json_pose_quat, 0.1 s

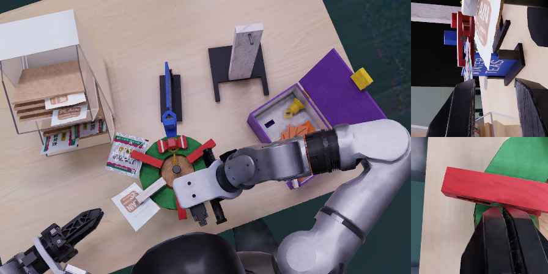R 159 -22 125, -1 64 -77, 100 2 0, 0. L 186 142 107, 32 -94 -14, -15 10 -98, 20. Camera 93 -26 968, 19 -7 -98, -34 -94 0
{"right": {"position": [0.159, -0.022, 0.125], "rotation": [0.242, -0.661, -0.670, -0.237], "gripper": 0.000}, "left": {"position": [0.186, 0.142, 0.107], "rotation": [0.074, -0.165, 0.737, -0.651], "gripper": 0.020}}

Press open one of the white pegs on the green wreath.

{"right": {"position": [0.162, 0.000, 0.125], "rotation": [0.231, -0.698, -0.631, -0.246]}, "left": {"position": [0.219, 0.152, 0.112], "rotation": [0.118, -0.247, 0.738, -0.617]}}
